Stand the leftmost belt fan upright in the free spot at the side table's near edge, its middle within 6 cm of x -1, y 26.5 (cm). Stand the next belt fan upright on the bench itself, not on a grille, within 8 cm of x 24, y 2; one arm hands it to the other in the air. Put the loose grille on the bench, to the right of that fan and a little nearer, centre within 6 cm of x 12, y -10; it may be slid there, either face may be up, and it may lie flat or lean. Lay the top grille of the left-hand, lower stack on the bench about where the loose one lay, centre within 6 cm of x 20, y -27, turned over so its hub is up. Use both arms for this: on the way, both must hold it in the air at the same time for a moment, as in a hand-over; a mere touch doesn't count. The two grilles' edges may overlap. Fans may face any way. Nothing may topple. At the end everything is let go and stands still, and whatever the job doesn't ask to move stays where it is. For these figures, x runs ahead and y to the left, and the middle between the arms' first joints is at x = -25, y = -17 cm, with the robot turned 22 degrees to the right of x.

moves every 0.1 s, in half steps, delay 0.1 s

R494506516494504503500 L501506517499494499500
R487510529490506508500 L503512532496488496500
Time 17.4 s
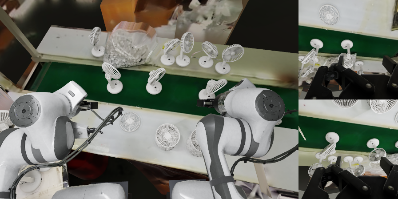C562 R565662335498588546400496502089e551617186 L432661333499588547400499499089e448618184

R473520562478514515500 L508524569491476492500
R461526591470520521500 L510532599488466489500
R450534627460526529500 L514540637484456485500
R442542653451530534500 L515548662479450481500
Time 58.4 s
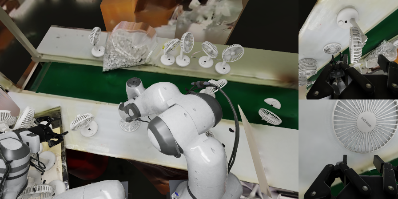C562 R483760366501600498423502563065e525613295 L397700324539574554443473578072e440602205

R495512509 L506500503
R496512507 L504500504
R500510503 L504500504
R500506500 L504500504
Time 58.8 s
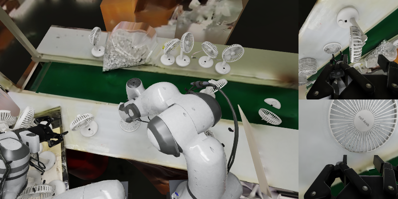C562 R483761367500600500423500564065e525614296 L397699324539574554443474578072e440602205

L503500503
hold
hold
hold
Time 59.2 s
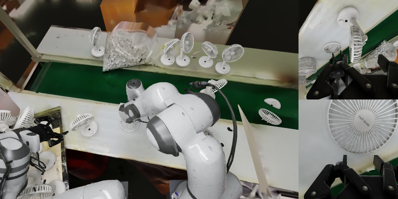C562 R483762367500600500423500564065e524614296 L397699324539575554442475578072e440602205

hold
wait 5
R495496493
R489496485
R485496478
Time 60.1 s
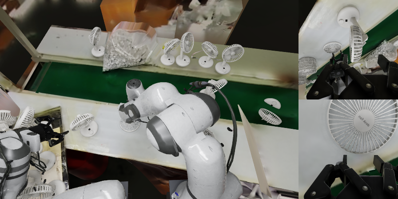C562 R482762367500600500423500564065e524614296 L398699325540575553443475578072e440602205

R482496473
R474496463
R467494456
R462494449
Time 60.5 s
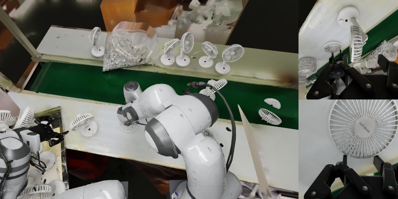C562 R479762362500600500423500564065e522613294 L398699325540575553443475578072e440602205

R461494445
R459494444
R461494445
R461492445
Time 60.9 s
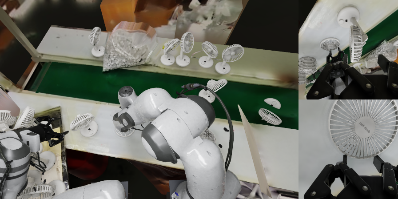C562 R472762355500600500423500564065e520612291 L397699324540574554442475578072e440602205

R461492445
R461492445
R461494445
R459494444
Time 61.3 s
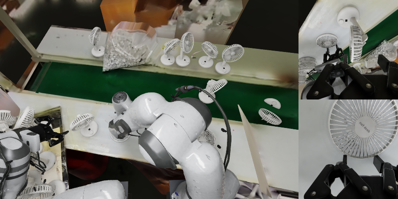C562 R467762348500600500423500564065e517612288 L397699325540574554442475578072e440602205

R459494444
R462494449
R465494455
R479494470
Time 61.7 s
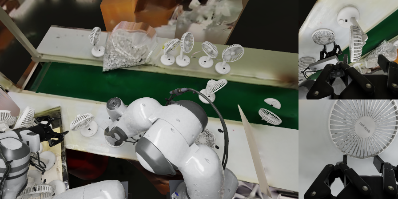C562 R460762339500600500423500564065e515611285 L397699325540574554442475578072e440602205

R489494482
R498494493
R500494497
R501494499
